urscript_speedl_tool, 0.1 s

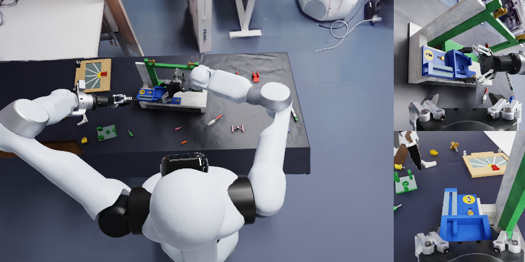R -220 1071 586, -77 63 8, 9 -1 100, 80. L -313 985 502, 77 57 29, 62 -77 -12, 90. Camera 1167, -1 94 34, 100 1 0

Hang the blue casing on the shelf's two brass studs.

speedl(in_tool([-0.019, -0.001, -0.026, 0.00, 0.00, 0.00]), a=5) # right
rq_move(143) # right
speedl(in_tool([0.000, 0.000, 0.000, 0.00, 0.00, 0.00]), a=5) # left
rq_move(0) # left
